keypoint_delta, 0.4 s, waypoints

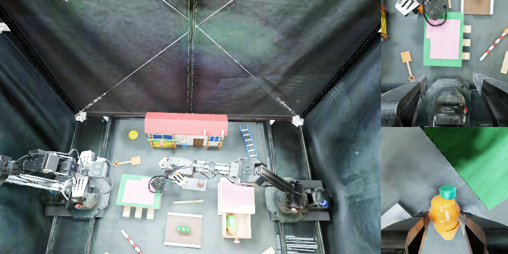R -54 1214 317, 0 100 0, -70 0 72, 34. L -301 908 224, 45 89 -1, -3 0 -100, 64. Camera 1238, 2 90 43, 100 -2 0

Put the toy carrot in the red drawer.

R507447478497499509510501490 L500500500500500495500500504
